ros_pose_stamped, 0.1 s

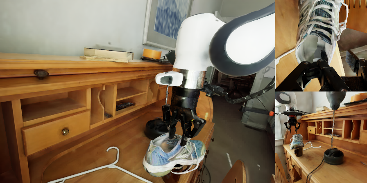R 449 77 217, -2 -1 -100, -93 36 2, 38. Camera 365 470 456, 51 -82 -26, -83 -55 10
pose: {position: {x: 0.4491, y: 0.0768, z: 0.2167}, orientation: {x: 0.567, y: -0.824, z: -0.002, w: 0.011}}
gripper: {position: 0.0379}

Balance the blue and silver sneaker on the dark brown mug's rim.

pose: {position: {x: 0.4469, y: 0.0780, z: 0.2712}, orientation: {x: 0.566, y: -0.824, z: -0.003, w: 0.005}}
gripper: {position: 0.0384}
